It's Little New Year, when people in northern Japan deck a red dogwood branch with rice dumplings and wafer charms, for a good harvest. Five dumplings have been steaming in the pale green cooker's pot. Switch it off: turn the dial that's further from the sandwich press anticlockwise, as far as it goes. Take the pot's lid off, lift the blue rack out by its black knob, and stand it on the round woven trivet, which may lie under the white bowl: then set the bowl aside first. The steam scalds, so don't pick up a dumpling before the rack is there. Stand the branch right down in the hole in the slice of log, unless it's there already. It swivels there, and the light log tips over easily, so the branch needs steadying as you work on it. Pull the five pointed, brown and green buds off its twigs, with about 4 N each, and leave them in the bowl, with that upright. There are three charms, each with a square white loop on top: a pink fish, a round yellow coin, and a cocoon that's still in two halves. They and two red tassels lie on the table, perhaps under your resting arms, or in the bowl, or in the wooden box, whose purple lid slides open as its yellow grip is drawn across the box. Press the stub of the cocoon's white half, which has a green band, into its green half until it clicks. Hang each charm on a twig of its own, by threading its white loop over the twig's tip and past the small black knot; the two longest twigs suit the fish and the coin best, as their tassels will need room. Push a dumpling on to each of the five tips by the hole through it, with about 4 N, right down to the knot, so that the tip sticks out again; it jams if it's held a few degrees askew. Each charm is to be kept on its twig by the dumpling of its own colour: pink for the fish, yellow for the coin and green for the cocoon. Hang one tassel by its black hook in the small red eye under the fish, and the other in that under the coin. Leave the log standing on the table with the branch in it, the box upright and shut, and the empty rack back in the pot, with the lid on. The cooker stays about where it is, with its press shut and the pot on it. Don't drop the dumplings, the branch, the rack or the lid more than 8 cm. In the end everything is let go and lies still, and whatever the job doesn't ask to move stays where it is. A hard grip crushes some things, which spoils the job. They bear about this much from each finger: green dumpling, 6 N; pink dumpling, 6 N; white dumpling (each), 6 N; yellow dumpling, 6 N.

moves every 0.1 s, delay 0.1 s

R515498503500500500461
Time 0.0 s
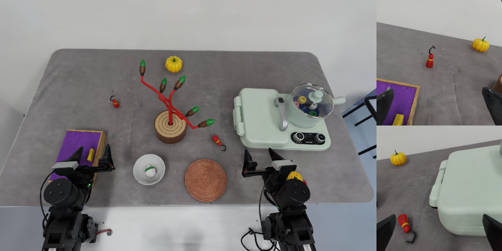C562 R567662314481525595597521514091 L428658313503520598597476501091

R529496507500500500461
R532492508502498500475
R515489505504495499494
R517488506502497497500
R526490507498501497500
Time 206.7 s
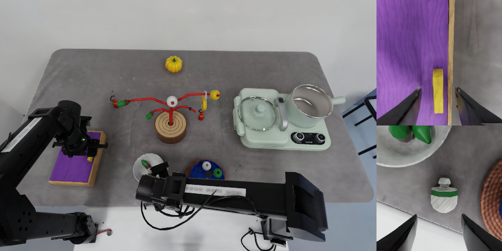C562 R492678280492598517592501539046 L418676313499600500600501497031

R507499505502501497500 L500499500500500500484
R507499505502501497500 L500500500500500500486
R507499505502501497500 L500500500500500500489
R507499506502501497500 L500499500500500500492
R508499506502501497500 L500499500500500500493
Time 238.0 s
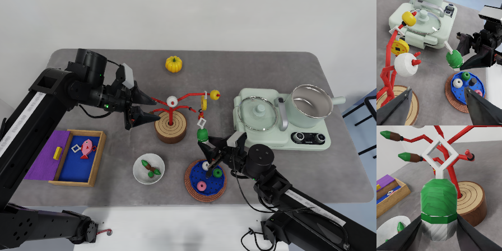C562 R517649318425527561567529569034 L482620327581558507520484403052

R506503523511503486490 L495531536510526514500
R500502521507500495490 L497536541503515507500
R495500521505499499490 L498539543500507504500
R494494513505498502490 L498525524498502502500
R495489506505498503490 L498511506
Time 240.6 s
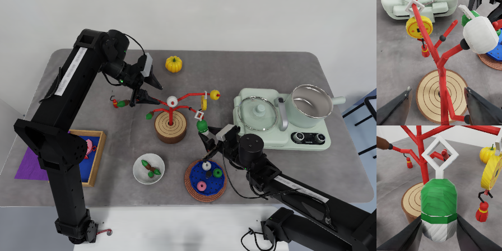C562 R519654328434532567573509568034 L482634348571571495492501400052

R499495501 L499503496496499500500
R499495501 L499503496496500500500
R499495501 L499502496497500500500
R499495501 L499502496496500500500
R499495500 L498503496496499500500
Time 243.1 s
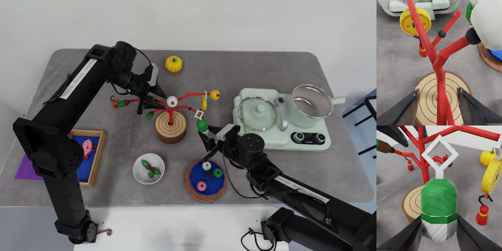C562 R518653328433531568573508568034 L486642347571570496494501400037

L499505496496499501500
L499505496496499501500
L499504496497500501500
L499504496497500501500
L499504496497500501500
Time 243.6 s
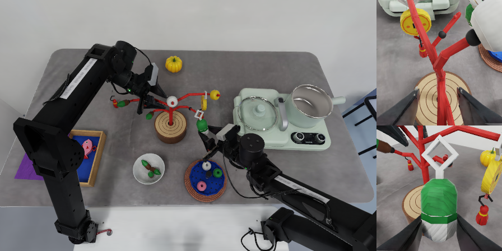C562 R518653328433531568573508568034 L486642347571570496494500400037

L498504496497500501500
L498504496497500501500
L499504496496499501500
L499504496496499501500
L498504496497500501500
L498504496497500501500
L498504496497500501500
L498504496497500501500
L498504496497500501500
L498504496497500501500
L498504496497500501500
L499503497497499500500
L499503498
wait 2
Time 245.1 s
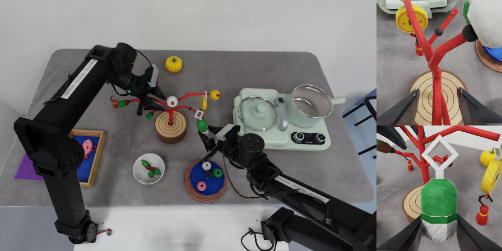C562 R518653328433531567573508568034 L485644346571570494494498400037

hold
L500498500499500500464
L500500500500500500464
L500500500500500500479
L500501500500500500494
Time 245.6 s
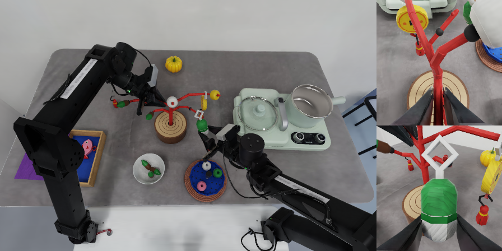C562 R518653328433531567573508568034 L485643346571570494494498400008

L501501500499500500494
L501501500499500500494
L500505500
L500506500
L501506500
L501507500
L501507500
L501507500
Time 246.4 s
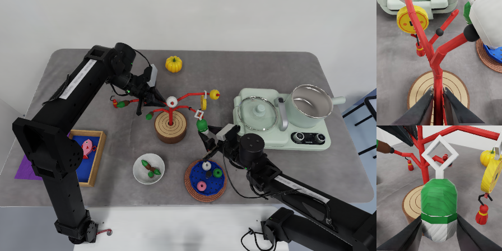C562 R518653328433531567573508568034 L485643346572570495495498400008

L501507500
L501508500
L501508500
L501509500
L500509499
L500509499
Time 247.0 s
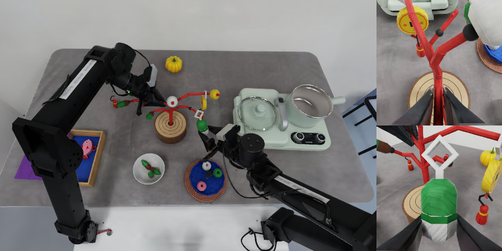C562 R518653328433531567573508568034 L485643346572569495495499400008

L500509500
L501509500
L501509500
L500510499
L500510500
L500510500
L500510500
L500511500
L500511500
L500511500
R497503505499498501490 L500511500
R495506509498497501490 L500511499
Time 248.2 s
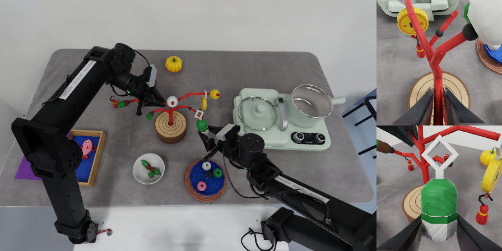C562 R518653329433531567572508569034 L485643346573569495495499400008

R494507512498497501490 L500511499
R493507512 L500512500
R493508512 L500511500499500503493
R493509512 L500512499499500503494
R493508513 L500512500499500503494
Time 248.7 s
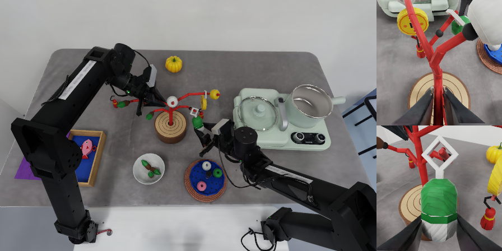C562 R515657333430533564570511571034 L485643346573568495495499400008

R494507512 L500511500498501503493
R496504508 L500511500498501503494
R497504506 L500511500499500503494
R497505506 L500512499499500503494
R497506506 L500512500499500503494
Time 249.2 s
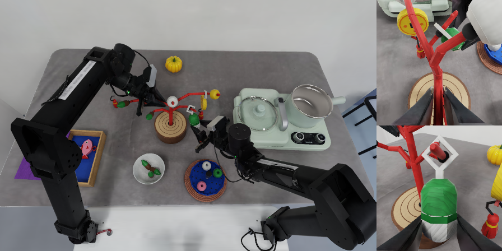C562 R512661338430532564570510571034 L485643346573568496495499400008

R498504504 L500512500498501503494
R498504503 L500511500498501503494
R498505504 L500511500498501503493
R498507504 L500512500499500503494
R499504502 L500512499499500503494
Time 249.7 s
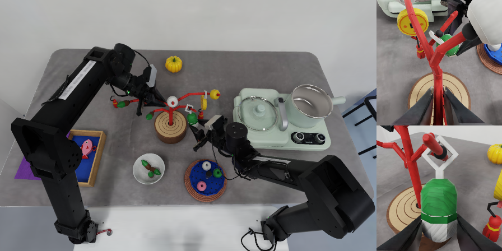C562 R511663340430532564570510571034 L485643346573568496495499400008

L500512500499500503494
L500512500498501503494
L500511500498501503494
L500511500498501504494
L500512500499500504494
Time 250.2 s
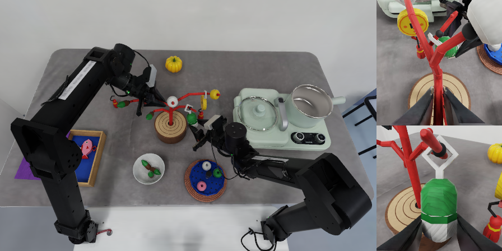C562 R510663341430532564570510571034 L485643346573568496495499400008

L500512499499500503493
L500512499499500503494
L500512500499501504494
L500512500498501504494
L500512500498501504494
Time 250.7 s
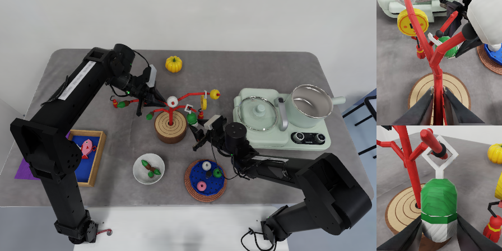C562 R510663341430532564570510571034 L485643346573568496495499400008

L500512500499500504494
L500512499499500503494
L500513500499500503494
L500512500499500504494
L500512500498501504494
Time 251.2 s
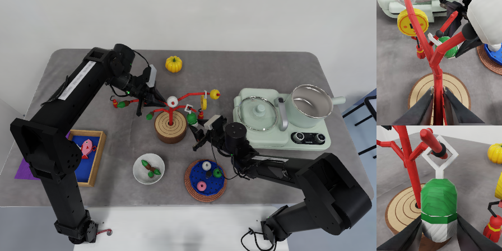C562 R510663341430532564570510571034 L485643346573568496495499400008

L500512500498501504494
L500512500499500504494
L499513499499500504494
L500513500499500504494
L500512500499501504494
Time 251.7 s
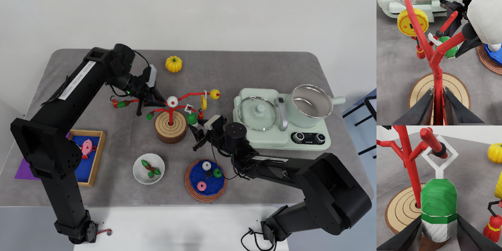C562 R511663341430532564570510571034 L485643346573568496495499400008

L500512500499501504494
R500500500500500500514 L500513500499501504494
R500500500500500500513 L500513500499500504494
R500500500500500500511 L500513500499500504494
L500513500499501504494
L500513500499501504494
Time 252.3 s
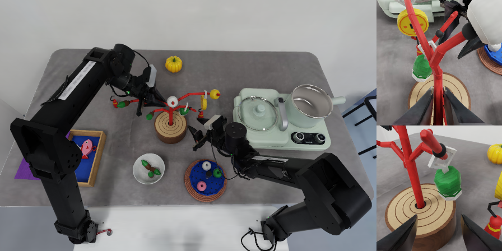C562 R510663341430532564570510571046 L485643346573568496495499400008

L500513500499501504494
R506494492 L500513500499501504494
R511487483 L500513500499501504494
R514482479 L500513500499501504494
R514484478 L500513500499501504494
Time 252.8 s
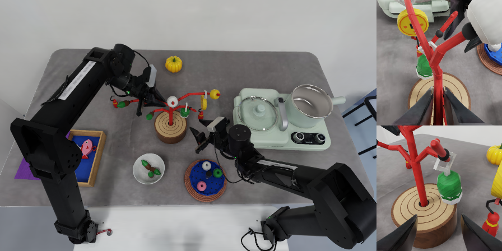C562 R513660337430531565570510571046 L485643346573568496495499400008

R515492476491502501500 L500513500499501504494
R515498475483505503500 L499513500499501504494
R515509475470510505500 L500513500499501504494
R513517475460514507500 L500513500499501504494
R512519477455519507500 L500513500499501504494
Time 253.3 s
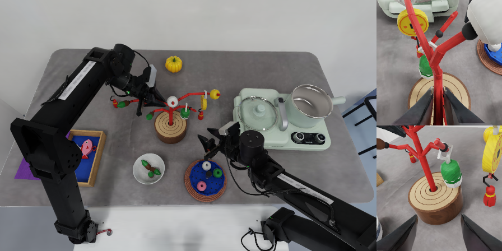C562 R520657326434543561574530560046 L485643346573568496495499400008

R512517478455521506500 L500513500499501504494
R512515479457525503500 L500513500499501504494
R512515478458527501500 L500513500499501504494
R513515478460530498500 L500513500499501504494
R513515478461532496500 L500513500499501504494
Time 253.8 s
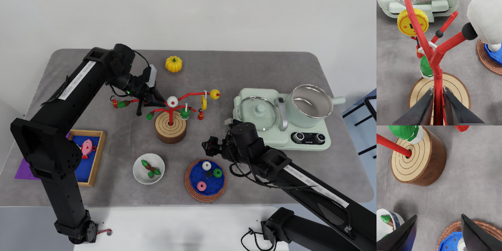C562 R524663316449575543582557499046 L485643346573568496495499400008

R514513478464534494500 L500512500499501504494
R515513477466536491500 L500513500499501504494
R516514476469538487500 L499513500499500504494
R517514475472539484500 L499513500499500504494
R520515471476540481500 L500513500499501504494
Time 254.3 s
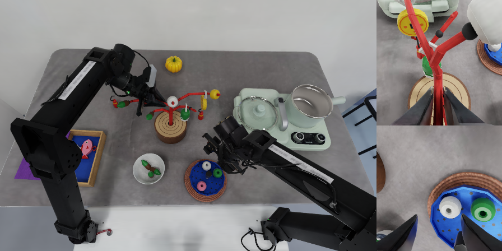C562 R528669306476596516568528433046 L485643346573568496495499400008

R523516467479540478500 L500513500499501504494
R518510477487526485500 L500513500499501504494
R512503489494512492500 L500513500499501504494
R506499497499504497500 L500513500499501504494
R505499498500501497500 L500513500499501504494
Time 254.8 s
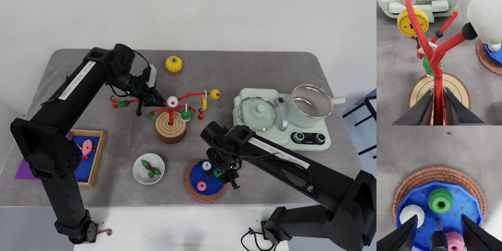C562 R533673297499600499539500408046 L485643346574568496495499400008

R506500498 L500513500499501504494
R506500498 L500513500499501504494
R505499498 L500513500499501504494
R505499498 L500512500499501504494
R505499498 L499512500499501504494
R505499498 L500513500499501504494
R505499498 L500513500499500504494
R505499498 L500513500499500504494
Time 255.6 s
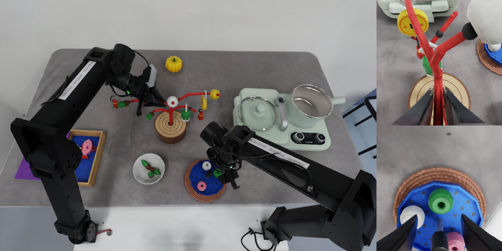C562 R533673298499600500538500408046 L485643346574568496495499400008

R504499498 L500513500499501504494
R502499499 L500513500499501504494
L500513500499501504494
L500513500499501504494
L500513500499501504494
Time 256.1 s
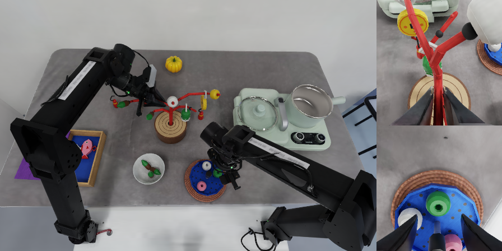C562 R534673297501600499538499408046 L485643346574568496495499400008

L500513500499501504494
R500508500 L500513500499501504494
R499514501 L499513500499501504494
R499513501 L500513500499501504494
R499512501 L500513500499501504494
R500512501 L500513500499501504494
R500512501 L500513500499501504494
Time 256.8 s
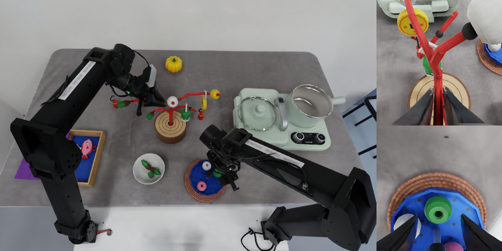C562 R534678297501600499538499408046 L485643346574568496495499400008

R499507501 L500513500499501504494
R500507501 L500513500499501504494
R500508501 L500513500499501504494
R500509501 L500512500499501504494
R500509501 L499512500499501504494
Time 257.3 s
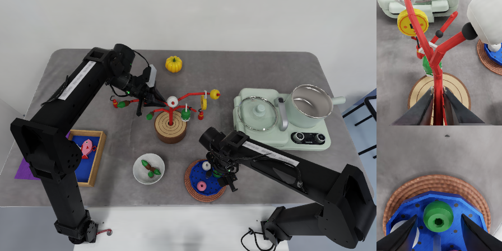C562 R534681297501600500538499408046 L485643346574568496495499400008

R501507501 L500513500499501504494
R501505501 L500513500499500504494
R501503501 L499513500499500504494
R501502500 L500513500499501504494
L500513500499501504494
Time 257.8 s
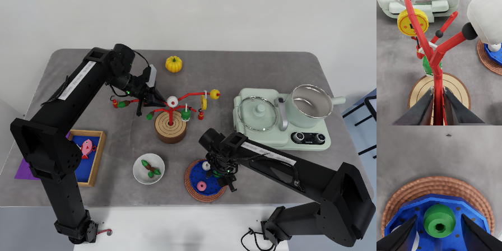C562 R534683297501600500538499407046 L485643346574568496495499400008

L499513500499501504494
L500513500499501504494
L500513500499501504494
L500513500499501504494
L500513500499501504494
R500501500499500500495 L500513500499501504494
R500500500499500500495 L500513500499501504494
R499500500500500501495 L499513500499501504494
R499499499500500501495 L500512500499501504494
R499499499500500501495 L500513500499501504494
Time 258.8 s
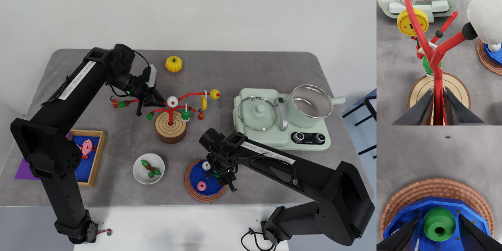C562 R534684297502600499537499407039 L485643346574568496495499400008

R499499500500500501495 L500513500499501504494
R499499500500500500495 L499513500499500504494
R499499499500500500495 L499513500499500504494
R499499499500500501495 L500513500499501504494
R499499499500500500495 L500513500499501504494
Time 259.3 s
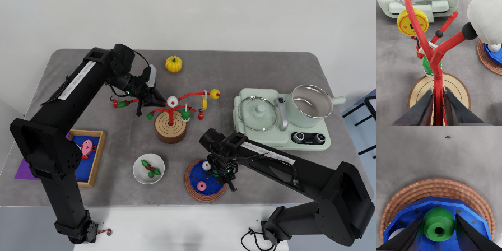C562 R534684297501600499537499407033 L485643346574568496495499400008

R499499499499500500495 L500513500499501504494
R499499500500500500508 L500513500499501504494
L500513500499501504494
L499513500499501504494
L500513500499501504494
